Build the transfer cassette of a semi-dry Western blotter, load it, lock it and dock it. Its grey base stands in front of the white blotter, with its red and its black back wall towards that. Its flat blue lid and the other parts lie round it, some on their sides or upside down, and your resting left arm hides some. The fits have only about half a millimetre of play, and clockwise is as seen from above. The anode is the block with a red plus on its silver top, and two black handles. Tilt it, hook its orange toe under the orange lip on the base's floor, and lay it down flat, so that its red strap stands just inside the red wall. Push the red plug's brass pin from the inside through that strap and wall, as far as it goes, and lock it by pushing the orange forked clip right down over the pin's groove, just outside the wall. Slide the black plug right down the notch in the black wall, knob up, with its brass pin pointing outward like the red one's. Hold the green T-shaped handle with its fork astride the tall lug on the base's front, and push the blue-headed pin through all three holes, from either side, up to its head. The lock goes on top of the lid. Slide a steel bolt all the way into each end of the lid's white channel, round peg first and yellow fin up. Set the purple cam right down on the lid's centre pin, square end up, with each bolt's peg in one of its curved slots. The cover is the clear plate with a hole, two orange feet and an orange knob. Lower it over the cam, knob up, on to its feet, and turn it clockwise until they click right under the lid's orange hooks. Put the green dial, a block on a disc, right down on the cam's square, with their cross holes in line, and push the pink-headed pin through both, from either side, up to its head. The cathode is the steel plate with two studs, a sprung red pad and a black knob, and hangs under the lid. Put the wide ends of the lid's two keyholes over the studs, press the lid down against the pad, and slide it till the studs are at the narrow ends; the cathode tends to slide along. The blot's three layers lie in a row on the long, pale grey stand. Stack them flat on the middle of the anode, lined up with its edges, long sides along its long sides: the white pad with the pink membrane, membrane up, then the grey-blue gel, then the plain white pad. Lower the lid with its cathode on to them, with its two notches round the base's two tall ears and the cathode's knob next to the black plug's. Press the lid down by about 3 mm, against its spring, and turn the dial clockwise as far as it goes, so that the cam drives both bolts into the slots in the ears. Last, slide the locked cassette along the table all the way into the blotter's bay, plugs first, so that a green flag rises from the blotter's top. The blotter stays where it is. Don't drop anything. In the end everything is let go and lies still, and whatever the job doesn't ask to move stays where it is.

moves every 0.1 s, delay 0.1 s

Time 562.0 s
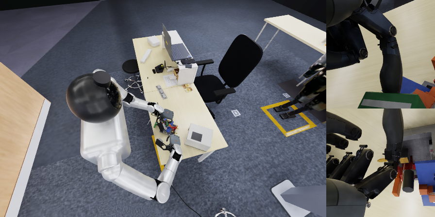C556 R508755333466594501505500600038e493706252 L509747375500600492400501506018e426714413

L502497499
L501498499
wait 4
L500501499
L501502499501498501490
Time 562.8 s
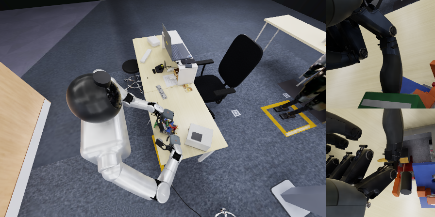C556 R508755333466594501505500600038e493706252 L509746374501600491400502507018e426714413

L501504499501497501490
L501504499500497501490
L500504500500497501490
L499503500
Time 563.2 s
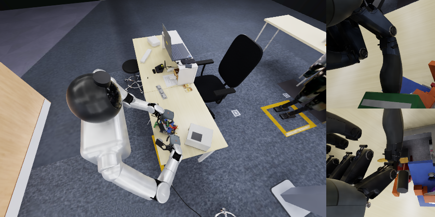C556 R508755333466594501505500600038e493706252 L510747373501600492400502504018e426714411

L499502501
L499502501
L499502501
L499502501
hold
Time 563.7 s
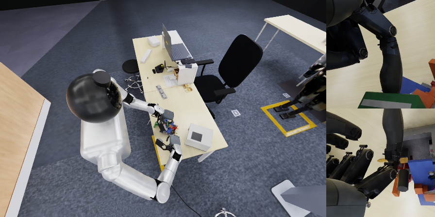C556 R508755333466594501505500600038e493706252 L510747373501600492400501503018e426714411

hold
hold
L499501501
L499502501500499501490
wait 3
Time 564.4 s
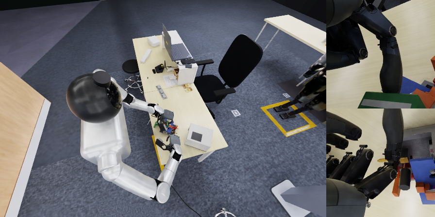C556 R508755333466594501505500600038e493706252 L509748374500600492400500502018e426714410

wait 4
L500501500
L500502500
L500503500
L500503500
L500503500
L500503500
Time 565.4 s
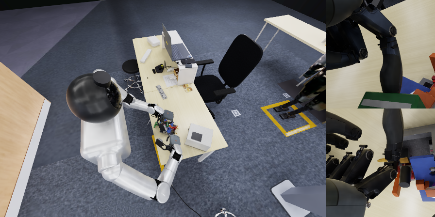C556 R508755333466594501505500600038e493706252 L509749374500600492400500501018e426714410

L500503500
L500504500
L500504500
L500503501
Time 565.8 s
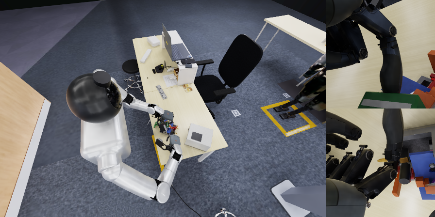C556 R508755333466594501505500600038e493706252 L509750373500600492400500501018e426714410

L500503501
L500504501
L500504501
L500504501
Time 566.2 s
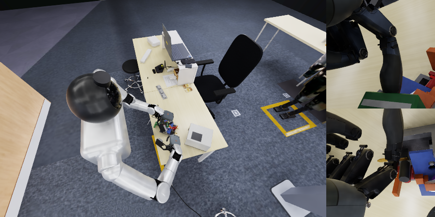C556 R508755333466594501505500600038e493706252 L509751373500600492400500501018e426714410

L500503501
L500503501
L500504501
L500504501
